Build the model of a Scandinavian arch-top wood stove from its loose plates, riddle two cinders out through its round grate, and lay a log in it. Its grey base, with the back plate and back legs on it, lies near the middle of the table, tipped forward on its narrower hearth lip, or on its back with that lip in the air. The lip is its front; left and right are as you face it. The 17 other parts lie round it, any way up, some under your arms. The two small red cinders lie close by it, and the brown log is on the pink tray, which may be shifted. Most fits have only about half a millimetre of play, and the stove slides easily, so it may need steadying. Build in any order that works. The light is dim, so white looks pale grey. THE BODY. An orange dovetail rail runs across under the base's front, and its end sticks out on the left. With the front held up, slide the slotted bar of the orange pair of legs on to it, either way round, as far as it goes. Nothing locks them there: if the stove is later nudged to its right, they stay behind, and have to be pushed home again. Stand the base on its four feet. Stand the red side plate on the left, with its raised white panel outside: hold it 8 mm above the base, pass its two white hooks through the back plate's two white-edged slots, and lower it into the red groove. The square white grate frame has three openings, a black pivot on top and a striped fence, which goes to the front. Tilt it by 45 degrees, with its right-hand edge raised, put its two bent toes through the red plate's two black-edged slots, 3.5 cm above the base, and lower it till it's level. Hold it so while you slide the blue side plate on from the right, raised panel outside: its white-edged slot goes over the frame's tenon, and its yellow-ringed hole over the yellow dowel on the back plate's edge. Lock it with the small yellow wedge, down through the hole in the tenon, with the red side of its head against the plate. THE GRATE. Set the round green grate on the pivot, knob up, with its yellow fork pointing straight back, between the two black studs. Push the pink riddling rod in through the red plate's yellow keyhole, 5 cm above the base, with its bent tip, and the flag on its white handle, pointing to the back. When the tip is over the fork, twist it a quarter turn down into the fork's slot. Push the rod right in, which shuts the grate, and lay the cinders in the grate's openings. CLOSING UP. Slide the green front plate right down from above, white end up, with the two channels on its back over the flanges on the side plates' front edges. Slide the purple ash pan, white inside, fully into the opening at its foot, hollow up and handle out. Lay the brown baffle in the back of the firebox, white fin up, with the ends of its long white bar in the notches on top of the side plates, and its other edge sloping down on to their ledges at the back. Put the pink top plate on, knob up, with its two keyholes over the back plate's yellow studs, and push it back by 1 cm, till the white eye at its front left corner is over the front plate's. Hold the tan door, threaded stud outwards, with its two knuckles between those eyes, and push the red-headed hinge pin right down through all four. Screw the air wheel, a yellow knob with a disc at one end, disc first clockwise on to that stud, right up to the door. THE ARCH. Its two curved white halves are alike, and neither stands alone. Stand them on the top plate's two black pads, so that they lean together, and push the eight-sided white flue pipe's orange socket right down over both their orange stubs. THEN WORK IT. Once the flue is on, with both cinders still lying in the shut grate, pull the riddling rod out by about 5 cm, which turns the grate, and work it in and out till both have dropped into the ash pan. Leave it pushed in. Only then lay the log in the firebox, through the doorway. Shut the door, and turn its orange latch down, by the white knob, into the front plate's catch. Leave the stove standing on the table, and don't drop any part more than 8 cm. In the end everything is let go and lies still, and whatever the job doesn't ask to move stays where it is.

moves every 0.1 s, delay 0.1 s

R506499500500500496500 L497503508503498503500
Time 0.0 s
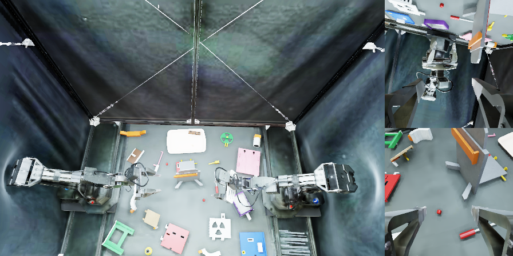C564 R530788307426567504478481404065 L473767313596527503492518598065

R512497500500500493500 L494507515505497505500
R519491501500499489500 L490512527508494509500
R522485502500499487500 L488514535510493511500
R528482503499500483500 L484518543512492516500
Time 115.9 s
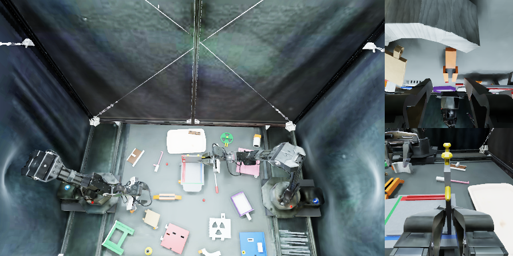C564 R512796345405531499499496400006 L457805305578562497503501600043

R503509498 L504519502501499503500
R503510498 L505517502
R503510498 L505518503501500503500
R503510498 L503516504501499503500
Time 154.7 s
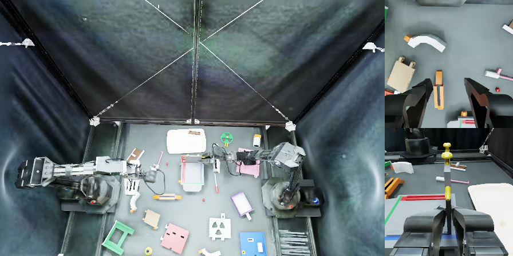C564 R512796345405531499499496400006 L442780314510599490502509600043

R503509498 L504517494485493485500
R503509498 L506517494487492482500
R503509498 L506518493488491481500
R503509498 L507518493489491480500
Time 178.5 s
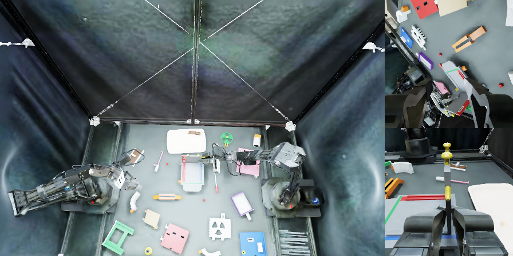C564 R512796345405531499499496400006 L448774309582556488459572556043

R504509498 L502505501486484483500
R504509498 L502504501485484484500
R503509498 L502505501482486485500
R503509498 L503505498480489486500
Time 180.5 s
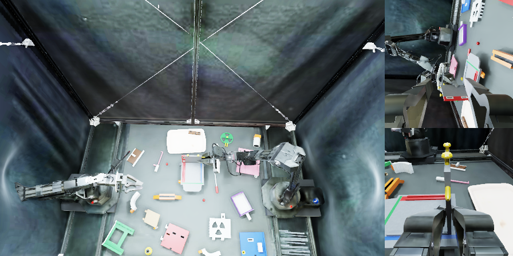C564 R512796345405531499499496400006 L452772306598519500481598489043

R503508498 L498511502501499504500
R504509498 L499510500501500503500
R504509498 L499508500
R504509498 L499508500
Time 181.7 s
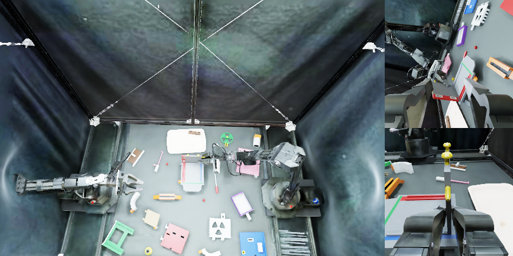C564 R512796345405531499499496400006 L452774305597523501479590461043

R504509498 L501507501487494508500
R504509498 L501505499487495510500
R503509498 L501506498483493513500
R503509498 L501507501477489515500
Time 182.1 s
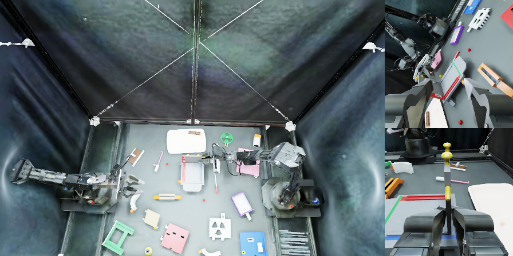C564 R512796345405531499499496400006 L453774304595530503476582447043

R503509498 L502508498477489516500
R504509498 L502508497479489516500
R504509498 L502508497481488517500
R503509498 L502508498482488517500
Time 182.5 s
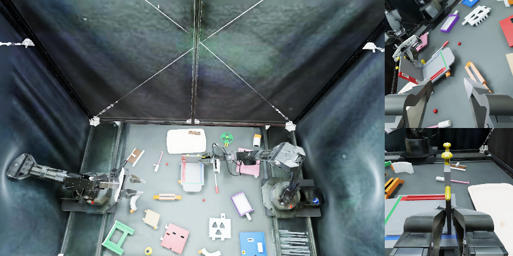C564 R512796345405531499499496400006 L453775304588547506473559424043

R503509498 L502507497483487517500
R503509498 L502507498484486517500
R504509498 L502508499484486518500
R503509498 L502508498484486518500
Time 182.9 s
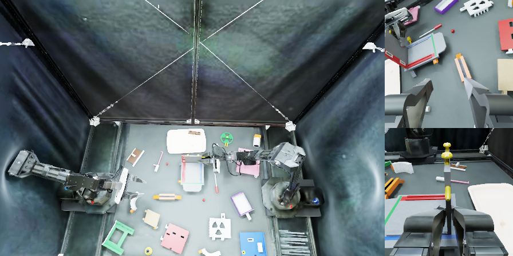C564 R512796345405531499499496400006 L454776302576565507477536409043

R503509498 L501508500484485517500
R504509498 L501508500484484517500
R504509498 L501510500484484516500
R503509498 L502510499485485515500
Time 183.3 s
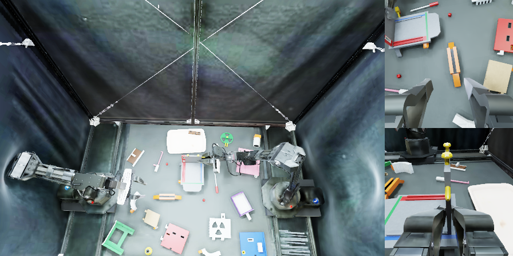C564 R512796345405531499499496400006 L455778301559581503490511401043

R504509498 L505528498490490510500
R503508498 L507546496495495505500
R504509498 L504555498498498503500
R504509498 L499557499
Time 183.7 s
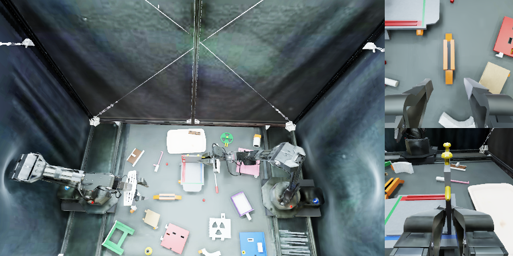C564 R512796345405531499499496400006 L458789300553585501498502400043

R503509498 L496550500
R504509498 L495545501
R504509498 L494535501
R503509498 L493528501
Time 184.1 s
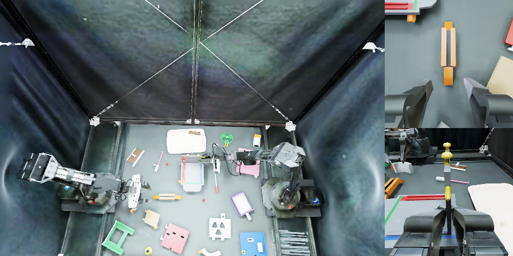C564 R512796345405531499499496400006 L459801300552585501499502400043

R503508498 L493518501
R504509498 L493512501
R504509498 L492509501
R503509498 L491508501
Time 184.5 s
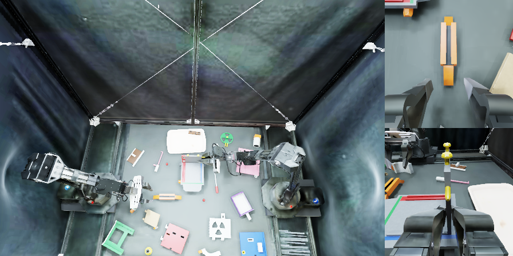C564 R512796345405531499499496400006 L459805300552585501499502400043

R503509498 L492507501
R504509498 L492507501
R503509498 L492507501
R504509498 L492507501
R503509497 L492507501
R503508498 L492507501
R504509498 L495504501
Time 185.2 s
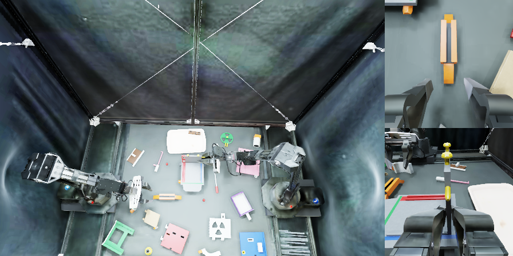C564 R512796345405531499499496400006 L458806300552585501498502400043

R503509498 L495504501
R504509498 L496504501
R504509498 L496504501
R503509498 L496504501
R503509498 L495504501
R503509498 L495504501
R503509498 L495504501
R504509498 L495504501
R504509498 L495504501
R503509498 L496504501
R504509498 L496503501
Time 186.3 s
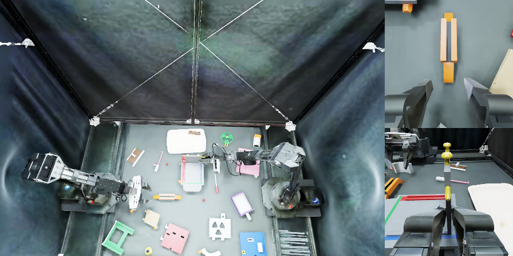C564 R512796345405531499499496400006 L458807300551586501499502400043

R504509498 L498502501
R503509498 L498502501
R503509497 L498502500
R503509498 L498501501
R504509498 L498502501
R503508498
R504509498
R504509498
R504509498
R504509498
R504509498
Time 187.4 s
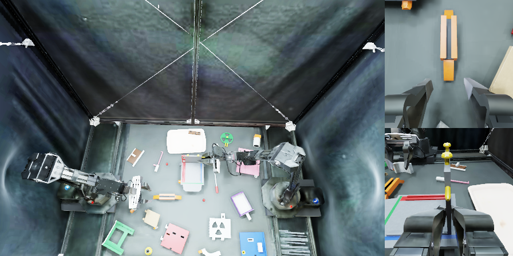C564 R512796345405531499499496400006 L457807300551586501499502400043

R503509497
R503509498
R503509498
R504509498 L504506500
R504509498 L507512500
R503509497 L507512499
R503509498 L506509499500500499500
R504509498 L505507500501501499500
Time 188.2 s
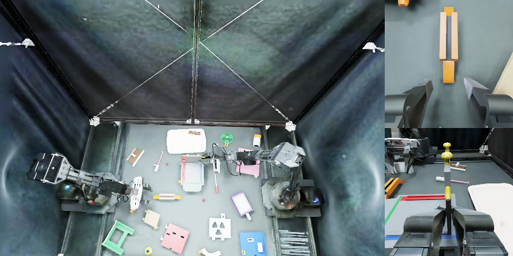C564 R512796345405531499499496400006 L459811300551586501499502400043

R504509498 L504506499
R503509497 L504506499502502499500
R503509498 L504506499
R504509498 L504506499501501499500
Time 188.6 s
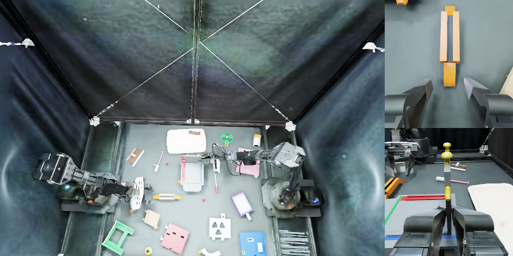C564 R512796345405531499499496400006 L460813300551586502499503400043

R504509498 L504506498500501499500
R503509498 L504506498499501500500
R503509498 L504504499
R504509498 L504500500
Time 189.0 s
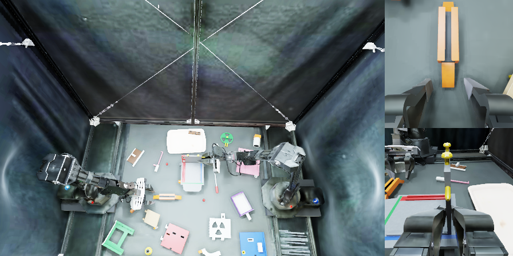C564 R512796345405531499499496400006 L460816300550587501498502400043

R504509498 L504498501
R504509498 L504497500
R503509498 L504497501
R503509497 L504497500
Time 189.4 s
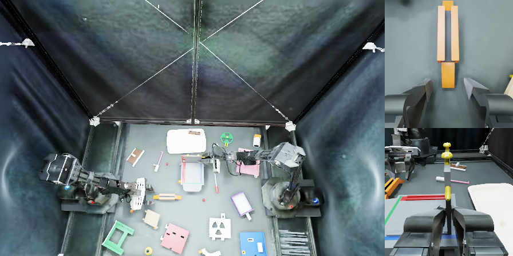C564 R512796345405531499499496400006 L460816300550587501498502400043

R504509498 L504498501
R504509498 L503498500
R504510498 L504497500
R503509498 L503497500
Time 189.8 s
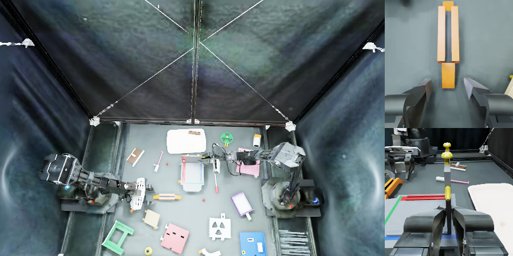C564 R512796345405531499499496400006 L461816300550587501498502400043

R504509498 L503497500
R504509498 L503498500
R503509497 L503498500
R504509498 L503498500
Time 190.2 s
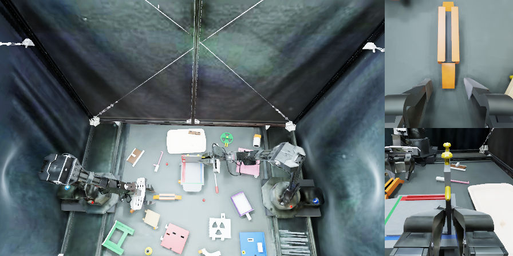C564 R512796345405531499499496400006 L461816300550587501498502400043

R504509498 L504497500
R504509498 L503497500
R504509498 L503498500
R503509498 L503498500
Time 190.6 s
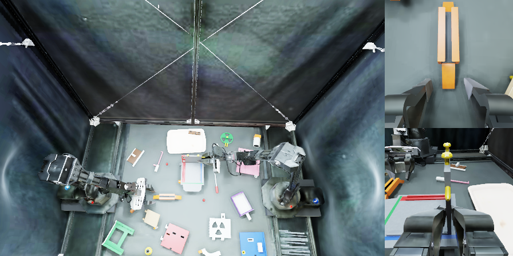C564 R512796345405531499499496400006 L461816300550586501498502400043

R503509497 L503498500
R504509498 L502498500
R504509498 L502498500
R503509497 L503498500
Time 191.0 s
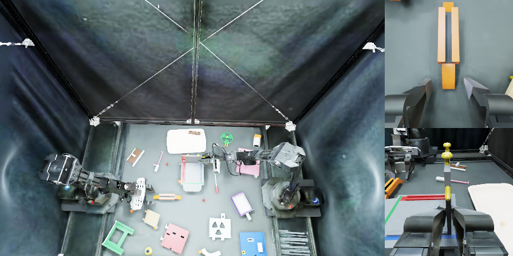C564 R512796345405531499499496400006 L461816300550586501498502400043

R504509498 L503498500
R504509498 L503497500
R503509498 L502498500
R503509498 L503497500
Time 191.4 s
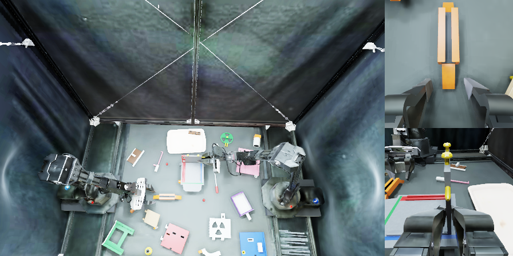C564 R512796345405531499499496400006 L461816300550586501498502400043

R504509498 L503498500
R504509498 L503498500
R504509498 L503498500
R503509498 L503497500
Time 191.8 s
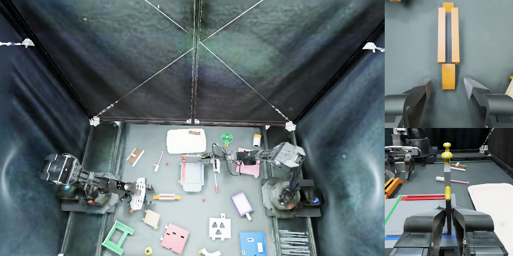C564 R512796345405531499499496400006 L461816300550586501498502400043

R503509497 L502498500
R504509498 L502498500
R504509498 L503498500
R503509497 L502498500
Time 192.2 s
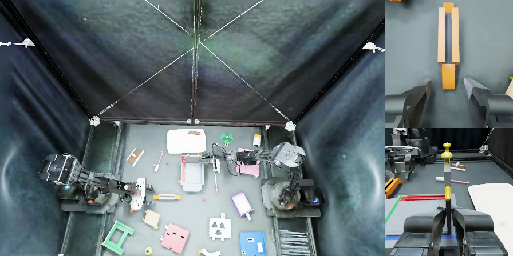C564 R512796345405531499499496400006 L461816300550586501498502400043

R504509498 L502498500
R504509498 L503498500
R504509498 L502498500
R503509497 L503497500
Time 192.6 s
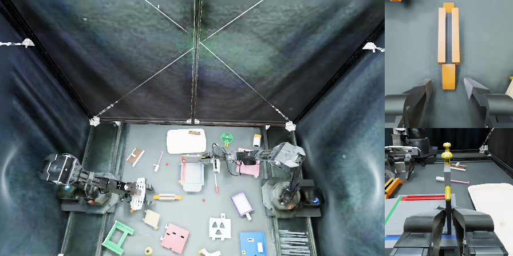C564 R512796345405531499499496400006 L461816300550586501498502400043

R503509497 L502498500
R503509498 L502498500
R503509498 L502498500
R503509497 L502498500
R503509497 L502498500
R504509498 L502498500
R503509498 L502498500
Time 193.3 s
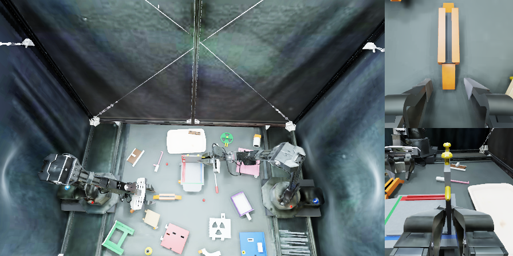C564 R512796345405531499499496400006 L461816300551586501498502400043

R503509498 L502498500
R504509498 L502498500500499499460
R504509498 L502498500500500499460
R504509498 L502498500500500499471
R503509497 L502498500500500499483
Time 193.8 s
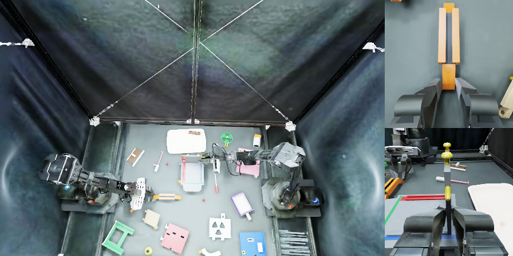C564 R512796345405531499499496400006 L461816300551586501498502400017

R504509498 L502498500500500499483
R504509498 L502498500500500499483
R504509498 L502498500
R504509498 L501499500
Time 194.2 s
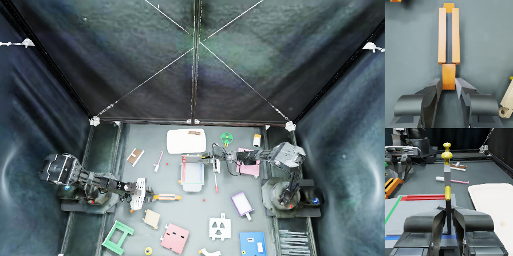C564 R512796345405531499499496400006 L461816300551586501498502400017

R503509497 L502498500
R503508498 L502498500
R504509498 L501498500
R504509498 L502498500
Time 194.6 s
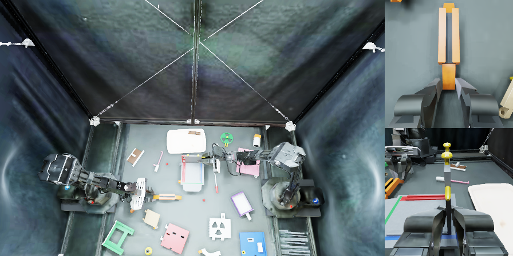C564 R512796345405531499499496400006 L461816300551586501498502400017

R504509498 L502498500
R503509498 L502498500
R503509497
R504509498 L502498500
R503509497 L502498500
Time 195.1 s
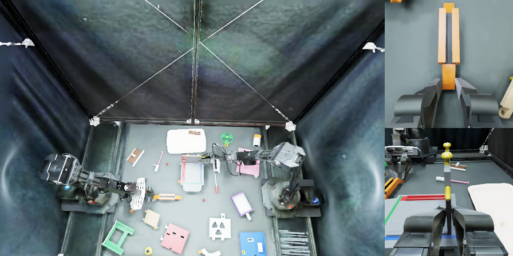C564 R512796345405531499499496400006 L461816300551586501498502400017

R503509497
R504509498 L502498500
R504509498
R504509498 L501498500
R503509497 L501496500
R504509498 L501494500501500499490
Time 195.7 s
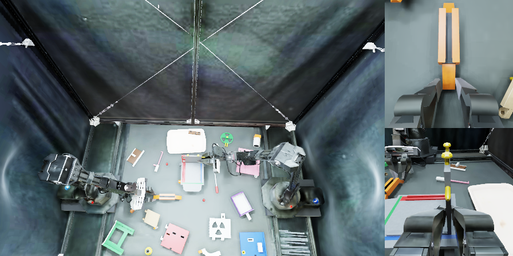C564 R512796345405531499499496400006 L461816300551586501498502400017

R504509498 L502493500
R504509498 L501492500
R504509498 L501491499
R504509498 L503487501500498499490
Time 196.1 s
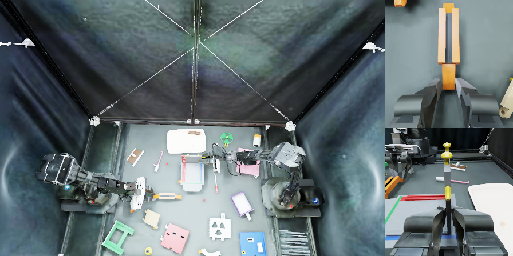C564 R512796345405531499499496400006 L461814301552585502497504400018

R504509498 L502485500499498500490
R504509498 L503486497497498501490
R503509498 L504478496495497500490
R503509497 L505454498496496499490
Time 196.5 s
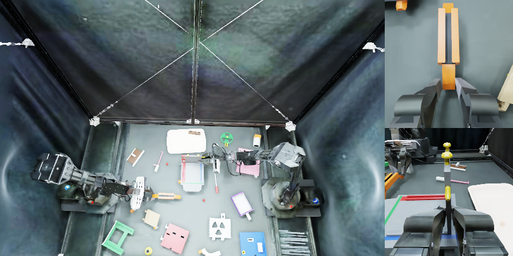C564 R512796345405531499499496400006 L460811300550586502495505400017

R504509498 L504433501497496499490
R504509498 L502432505499498499490
R504509498 L500439509500500499490
R504509498 L502461509508506498490
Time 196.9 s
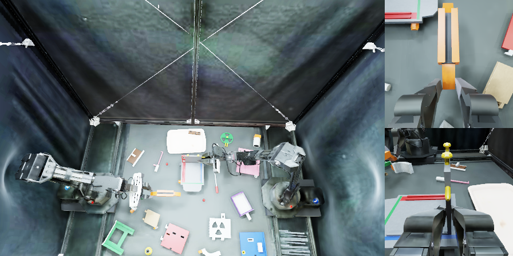C564 R512796345405531499499496400006 L460790301550587502497504400017

R503509497 L503479505515512497490
R504509498 L504489502519517497490
R504509498 L504490499520519497490
R503509497 L504491500521519497490
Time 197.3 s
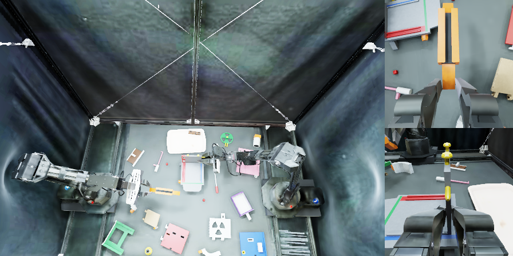C564 R512796345405531499499496400006 L460786304552585509485520403017

R504509498 L503493500522520497490
R504509498 L501495501522520497490
R503508498 L500496502522519498490
R504509498 L500497502523519498490
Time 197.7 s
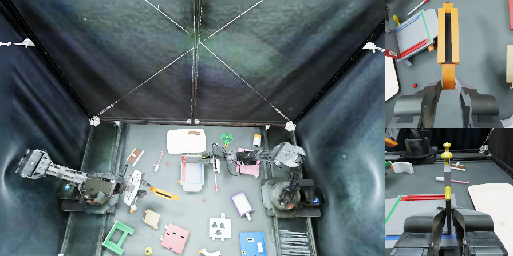C564 R512796345405531499499496400006 L460784305559579518464546419017

R504509498 L501497501523519498490
R503509497 L501497501523519497490
R503509497 L501497501523519497490
R504509498 L501496501523518497490
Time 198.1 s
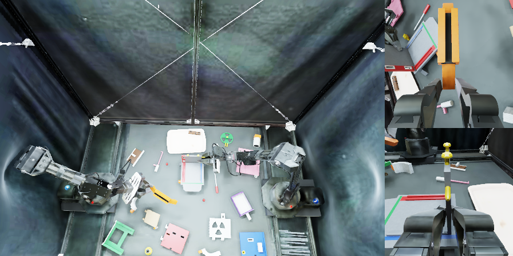C564 R512796345405531499499496400006 L460784306566571525451566443017

R503509498 L501496502524518497490
R504509498 L501496502524519497490
R504509498 L501497502524519497490
R503509498 L501497501524518497490
